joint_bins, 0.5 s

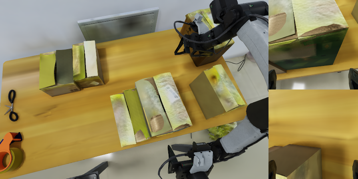R joints -2 110 109 -76 -25 5, 406 -255 199, 21 42 -88, -3 -90 -43, 90. L joints -99 135 130 -95 -54 -96, 64 -131 170, 81 -3 -59, -10 -99 -10, 90. Camera 120 26 709, 33 -8 -94, -22 -97 0

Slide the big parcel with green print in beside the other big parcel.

86 126 134 100 110 128 234 143 150 128 131 127 122 233
